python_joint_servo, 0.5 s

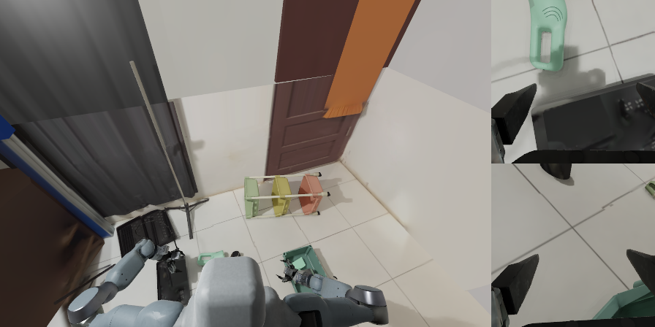R joints -48 22 -47 82 17 27 1, 332 -279 112, 52 59 -62, 86 -39 34, 89. L joints 31 -18 32 -82 -18 -8 59, 366 334 202, 0 -51 -86, -100 0 0, 97. Camera -81 -24 1550, 70 -5 -72, -6 -100 1
right.servo_j([-0.843, 0.377, -0.826, 1.430, 0.303, 0.467, 0.015])
right.gripper.move(0.089)
left.servo_j([0.537, -0.318, 0.560, -1.425, -0.307, -0.140, 1.026])
left.gripper.move(0.097)

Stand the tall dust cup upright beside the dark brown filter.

right.servo_j([-0.822, 0.283, -0.832, 1.420, 0.206, 0.490, -0.040])
right.gripper.move(0.090)
